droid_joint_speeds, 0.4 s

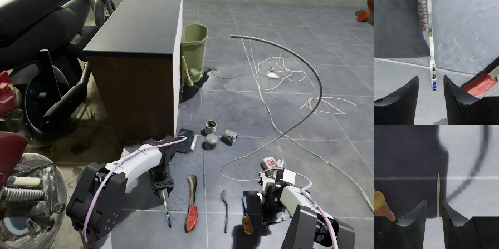R joints -23 88 43 -38 -3 -22, 204 -321 16, 13 0 -99, -1 -100 0, 19. L joints -24 109 77 -59 0 -41, 280 81 59, -1 1 -100, 29 -96 -1, 31. Camera -44 -3 821, 68 0 -74, 3 -100 3

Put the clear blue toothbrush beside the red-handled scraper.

[-0.01, -0.11, 0.14, -0.20, -0.01, 0.00, 0.78, 0.01, 0.04, -0.15, 0.15, 0.00, -0.01, 0.66]
